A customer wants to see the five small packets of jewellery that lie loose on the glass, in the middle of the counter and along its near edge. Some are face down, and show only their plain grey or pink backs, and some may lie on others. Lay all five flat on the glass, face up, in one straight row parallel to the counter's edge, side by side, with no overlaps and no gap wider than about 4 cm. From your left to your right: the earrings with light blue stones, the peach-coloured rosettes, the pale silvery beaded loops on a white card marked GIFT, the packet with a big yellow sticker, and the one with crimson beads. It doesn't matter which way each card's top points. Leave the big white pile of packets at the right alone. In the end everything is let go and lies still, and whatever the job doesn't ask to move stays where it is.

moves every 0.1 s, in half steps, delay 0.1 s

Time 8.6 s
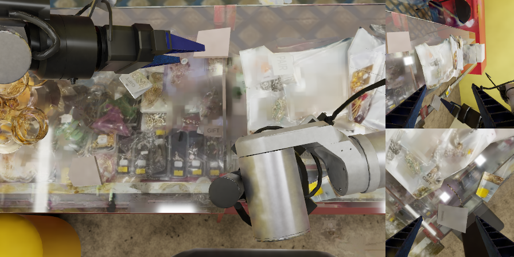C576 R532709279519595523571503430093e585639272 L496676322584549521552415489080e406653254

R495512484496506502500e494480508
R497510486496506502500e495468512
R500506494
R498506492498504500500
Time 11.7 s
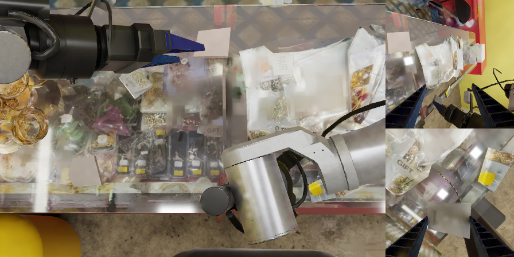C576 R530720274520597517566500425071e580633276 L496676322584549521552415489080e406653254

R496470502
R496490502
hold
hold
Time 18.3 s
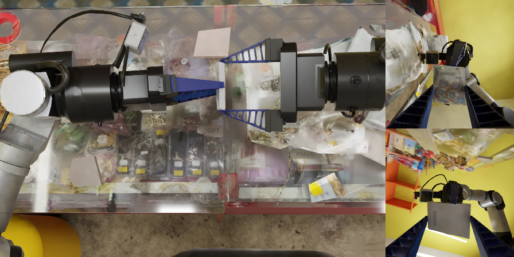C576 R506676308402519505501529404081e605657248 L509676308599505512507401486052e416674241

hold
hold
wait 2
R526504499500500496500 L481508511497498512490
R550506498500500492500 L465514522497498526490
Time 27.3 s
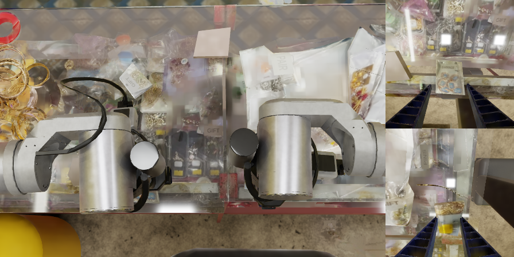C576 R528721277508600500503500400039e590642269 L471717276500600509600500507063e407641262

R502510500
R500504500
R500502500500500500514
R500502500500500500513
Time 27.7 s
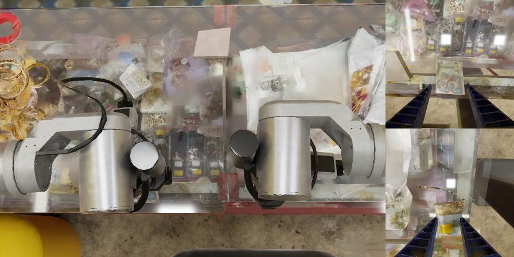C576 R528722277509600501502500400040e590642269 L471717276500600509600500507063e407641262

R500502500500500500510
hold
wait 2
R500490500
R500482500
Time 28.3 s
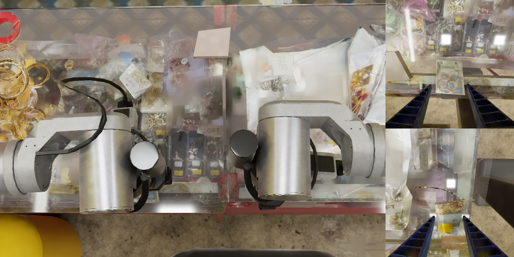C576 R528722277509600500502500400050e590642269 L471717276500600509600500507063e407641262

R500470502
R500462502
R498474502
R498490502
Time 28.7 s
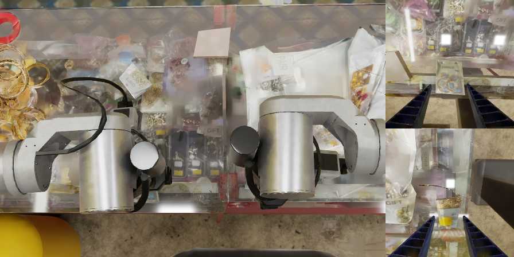C576 R528717277509600500502500400050e590640270 L471717276500600509600500507063e407641262

hold
hold
R500482510495510514530 L511486525508502500516
R497466522491518528530 L522472547516504501516
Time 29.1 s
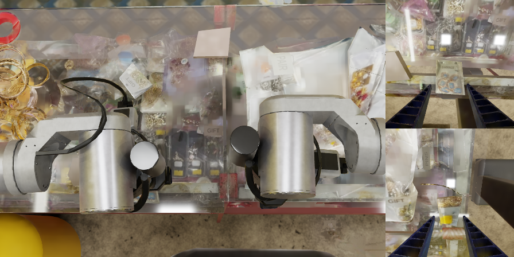C576 R528716277507600500501499400056e592639269 L471716277500600509600500506066e408641263

R501466530491520526518 L531472564520504499510
R499474528493518522500 L531480566518504499500
R499478526493516520500 L531486566518504501500
R501486518495510512500 L522492545512504501500
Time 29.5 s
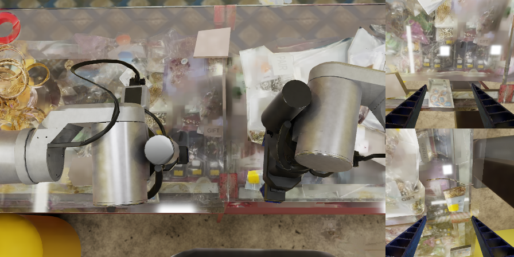C576 R527710282489599493490492401080e600637264 L477712289501597522600499503079e413639266

R501488518497510514500 L520494543512504501500e519488515
R497484520495512518500 L527494557516504501500e525488517
R503482528493516518500 L533492568518504499500
R499486520495510514500 L522496545512502501500
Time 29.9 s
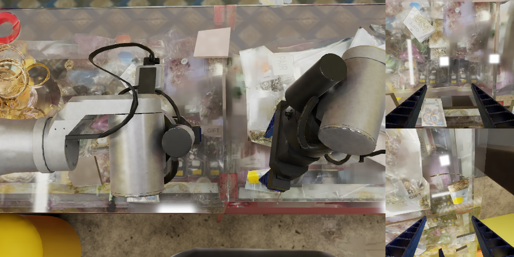C576 R527707285477597491484487402080e605636261 L482710300502594533600498500079e418638270

R503490522495512514500 L520496545512502501500
R499490524493514518500 L527496557516504501500
R503492530493516520500 L533496568518506499500
R501494520495510512500 L522498543512504501500
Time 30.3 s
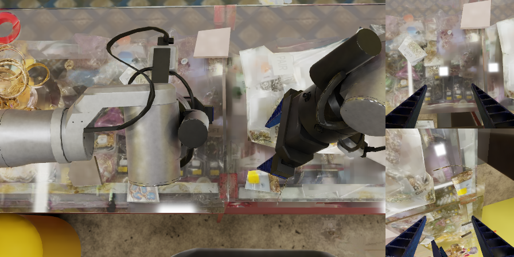C576 R527704290465593489478481404080e608636258 L488709311503590543600498497079e422638272

R504498510498506504500 L520500545512502501500
L527500557516504501500
L531500566518504501500
L520500543512502501500
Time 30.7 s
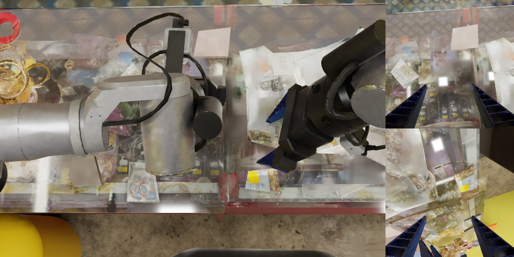C576 R527704291462592489475478406080e609637257 L493708322504585552600499494079e427639274

L520502545512502501500e520518501
L527504557516504499500e526522501
L527506555514504499500
L518506545512502501500
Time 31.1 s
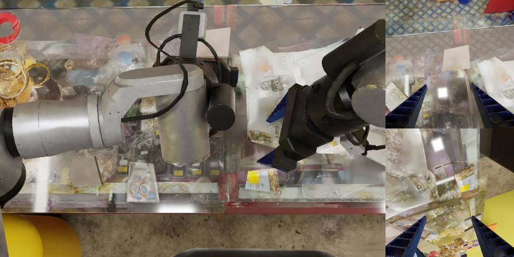C576 R527704291461592489475478406080e609637257 L499708333506579561600499491079e432642274

L516508537510502500500
L515512529508502500500
L509512524508502500500
L507510518506502500500
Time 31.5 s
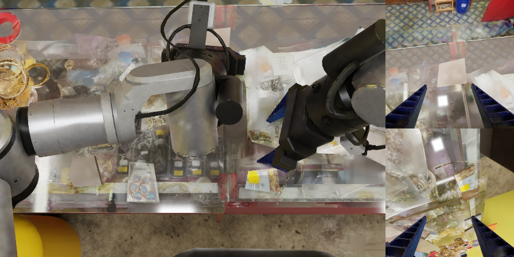C576 R527704291461592489475478406080e609637257 L502710340508574566599499489079e436644275

L505510514
L505508512504500500500
L504506510
L504508506
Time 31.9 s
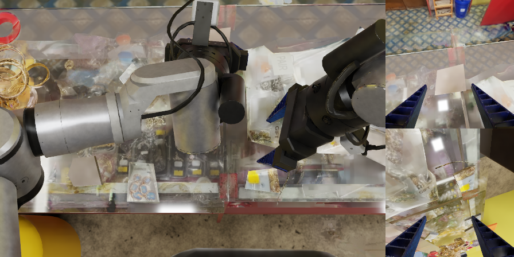C576 R527704291461592489475478406080e609637257 L503711343508572569599500489079e438645275

L504506508502500500500
L504506510
L504506506502502502500
L502504504
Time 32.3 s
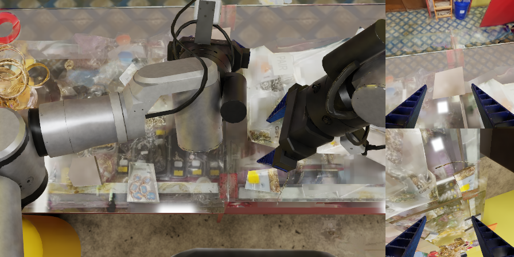C576 R527704291461592489475478406080e609637257 L504712345508571570599500488079e439646275

hold
hold
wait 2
L500522500
L500544502
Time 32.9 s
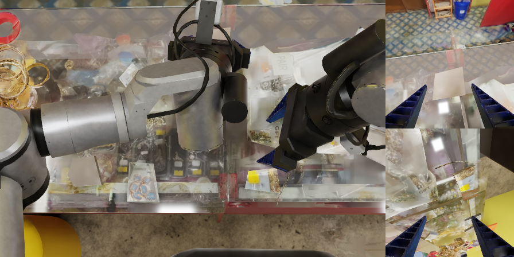C576 R527704291461592489475478406080e609637257 L505712345508571570599500488079e440646275

L496550498
L494538498
L498526498
L498522498
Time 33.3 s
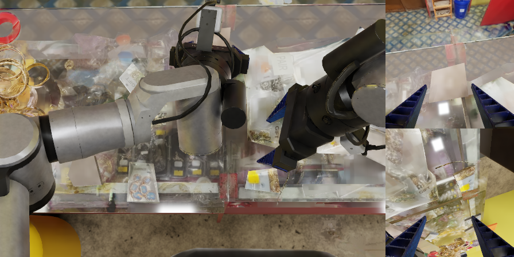C576 R527704291461592489475478406080e609637257 L504720345508571570599501487079e441650273

L498512500500500498470
L498506500500500500470
L498502500500500500482
L498502500500500500485
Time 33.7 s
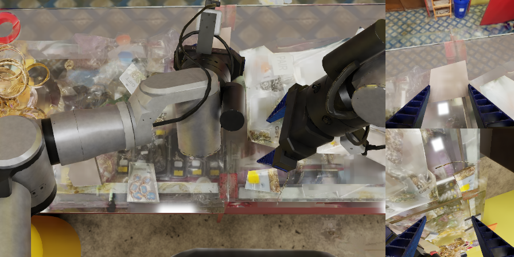C576 R527704291461592489475478406080e609637257 L505722345509571570599500487065e441651273

L498500500500500500485
L498500500500498500485
L498490500
L500478498
L502462500
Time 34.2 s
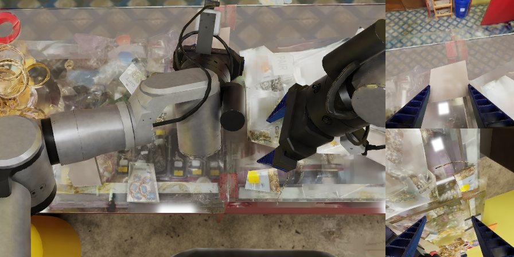C576 R527704291461592489475478406080e609637257 L504721345508571570599500488065e441650273

L502454502
L502468502
L502488500
Le498508496
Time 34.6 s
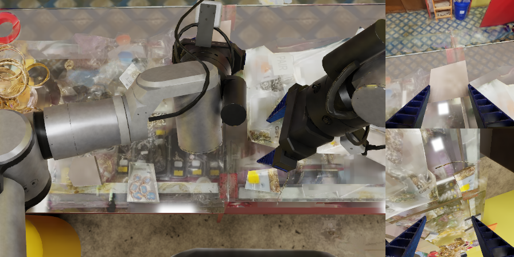C576 R527704291461592489475478406080e609637257 L504715345509570570599500488065e440647274

hold
hold
hold
hold
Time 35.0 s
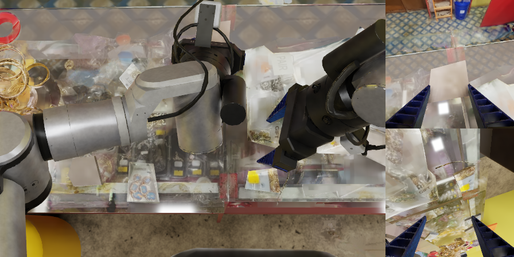C576 R527704292461592489475478406080e609637257 L504715345508571570599500488065e439648274

R499490518514492499500 L494482492492498492490
R496478536528484497500 L487466485485496485490
R490468542534480496500 L479462485481494479490
R488468539534480496500 L479468481479492473490
R484468537534480496500 L477472477475492471490
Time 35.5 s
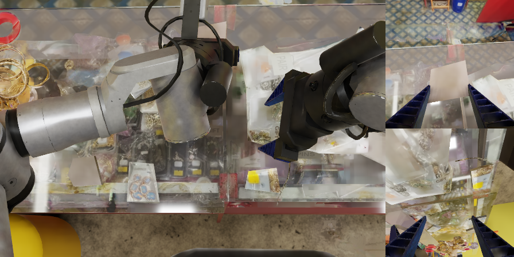C576 R526700299464593503485497401080e608635258 L502709342515577562599487492065e432645273

R480468537532480495500 L475474475475492473490
R474466533532480495500 L475474479477492473490
R471468531532480497500 L475478477475492473490
R467470526534480498500 L473478477475490473490
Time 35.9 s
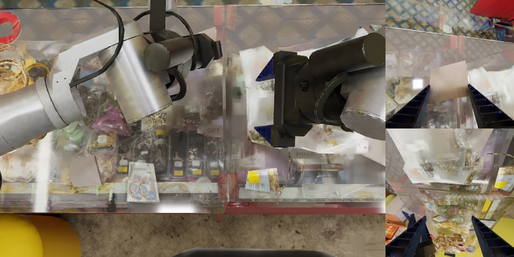C576 R523693307466592520498521402080e607632260 L497705336528583548594467502065e421642270

R467470524532480495500 L473476477477490473490
R461470518532480495500 L471478475475490473490e457508470
R461472518532480495500e486512509 L471478477475490473490e461512470
R457474512532478495500e484516509 L469482477475490473490
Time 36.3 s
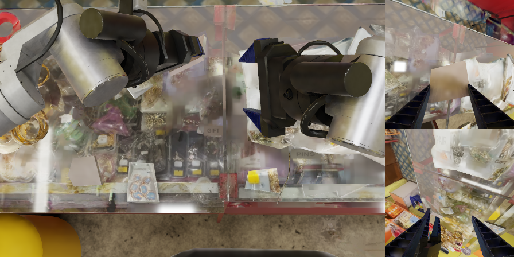C576 R516687313465586538512544411080e605632261 L493700330543584534585450516065e412642265

R455472512532480497500 L467482476475490473490
R454474508532480497500 L469482477475490473490
R452478504532480495500 L469482479475490473490
R450480500532480495500 L467484476475490473490
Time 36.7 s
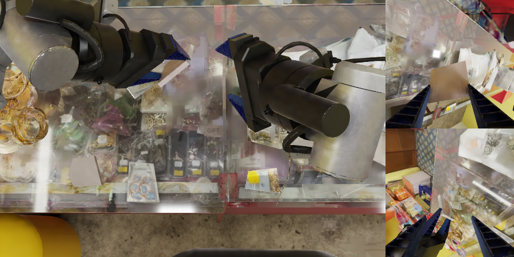C576 R508682316461576552525563427080e602634263 L488696323558579522572438531065e406643260

R450480496532480495500 L465484476475488473490
R450482490530480495500 L467484476475488475490
R449484488530478495500 L469484477475490475490
R449488484532478495500e476536505 L469484475475490473490
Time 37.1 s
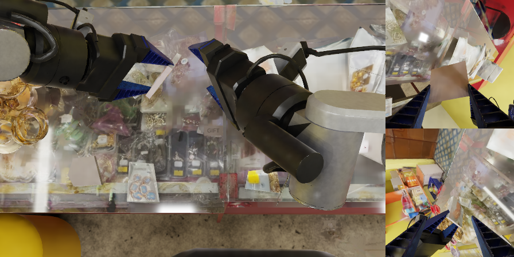C576 R498677317455563563536577448080e598638265 L482692318571569512557433547065e401645254

R449490480532480495500e476540501 L467484474473490473490
R451496472530482495500 L467484474473490473490
R453498470530480495500 L469484477475490473490
R456504464530480495500 L469486475475490475490
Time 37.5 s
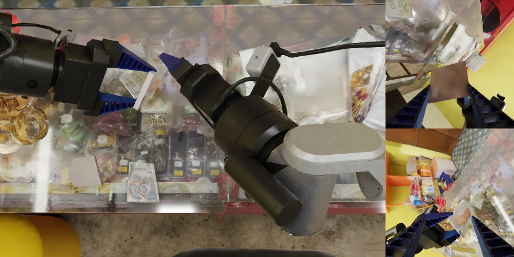C576 R489674314448548570544586474080e594645266 L477687312584555505540433563065e398648249

R458506460530480495500 L469484473475490475490
R466510456526482495500 L471484475477490475490
R476512463522484497500 L475488479479492479490
R480512467518486497500e501536478 L481492483485494483490
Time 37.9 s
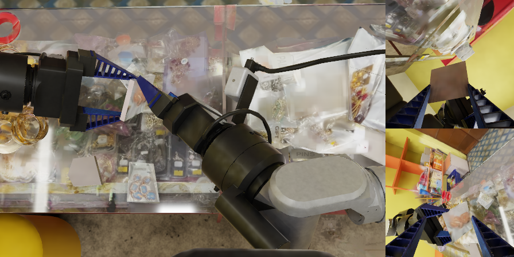C576 R481674308440534572548587499080e592651264 L472683306592539502524440576065e396651243

R489508479510492498500e499526484 L490496492492496492490
R491506482506494500500 L494498492492496494490
R493504482510494498500 L494492492490496492490
R493508480508494498500 L494494490492496492490
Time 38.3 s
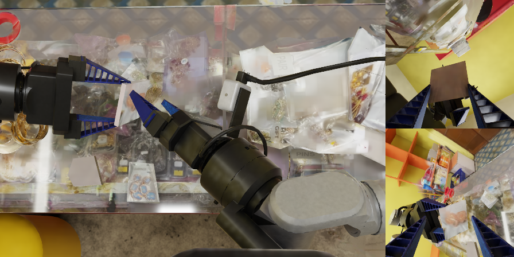C576 R479676304436528572549586510080e592655261 L471682303595532502517444581065e395653241

R493506484506494500500 L494494492494496494490
R493504486506494500500 L496496494494498494490
R495506488506496498500 L496496496494498494490e502512492
R497506488506496498500 L494496494494498494490
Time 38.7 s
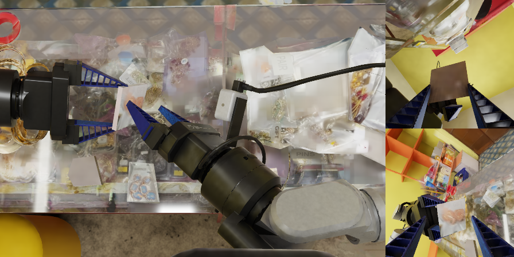C576 R478676301434525571549586516080e593657259 L470681302596527502513447584065e395654239

R497504488506496498500 L494498494496498494490
R498504492 L496498498
R498502496
hold
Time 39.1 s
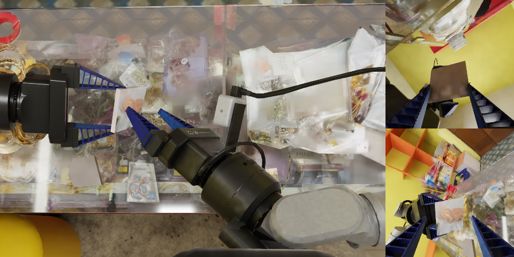C576 R478677300433523570550584520080e593658258 L470680301597524502511449585065e395655238

hold
R486508501
R476514505
R476514509
R480510507502500500500
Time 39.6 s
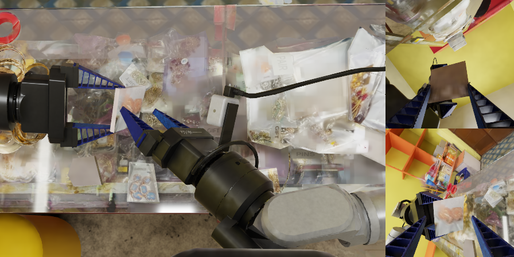C576 R475679300433523570550585519080e590660259 L470680301597524502511449585065e395655238

R486506503
R490506502
R490506504
R490506504
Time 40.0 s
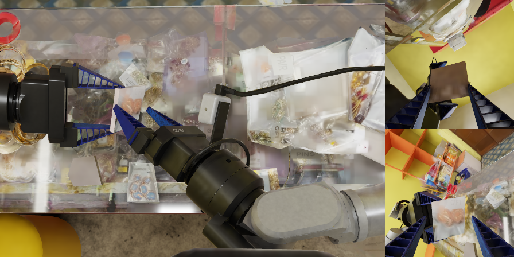C576 R472680302433523570550584520080e588661259 L470680301597524502511449585065e395655237

R490504504
R490504504
R488504501
R492502502
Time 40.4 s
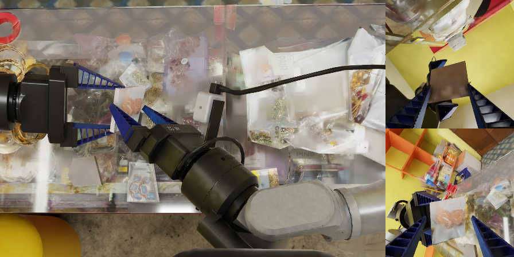C576 R470681302433523570550584520080e586662260 L470680301597524502511449585065e395655237

R496500500500500500461
R498500500500500500461
R498500500500500500474
R500500500500500500486
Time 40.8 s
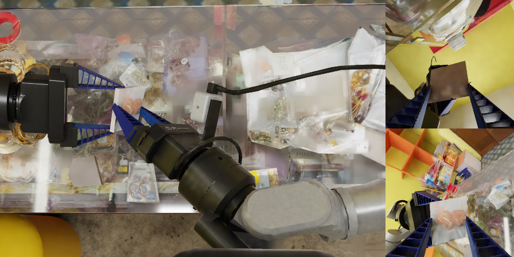C576 R470681303433523570550584520056e585662260 L470680301597524502511449585065e395655237

R500500500500500500486
R500500500500500500486
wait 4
L500500500500500500522
L500500500500500500522
L500500500500500502516
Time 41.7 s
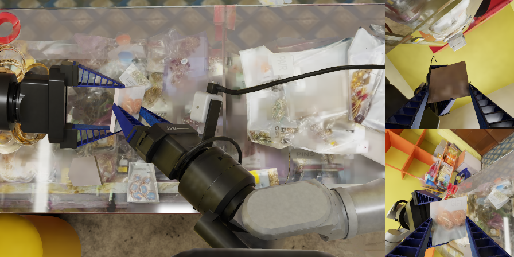C576 R470681303433523570550584520056e585662260 L470680301597524502511449585076e395655237

hold
hold
hold
hold
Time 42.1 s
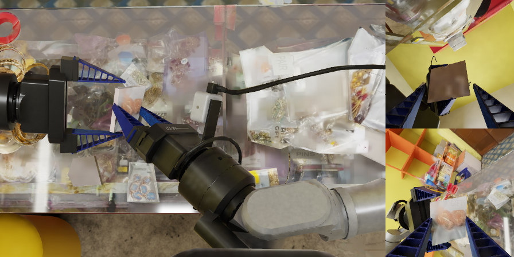C576 R470681303433523570550584520056e586661260 L470680301597524502511449585085e395655238

R507506486502492492490 L482512509500500504500
R513510475507482484490 L463522516500500506500
R514514467509474478490 L469528525503502520477
R512516467509472476490 L485528525507506532477
R511518468509472474490 L495522526508508536487
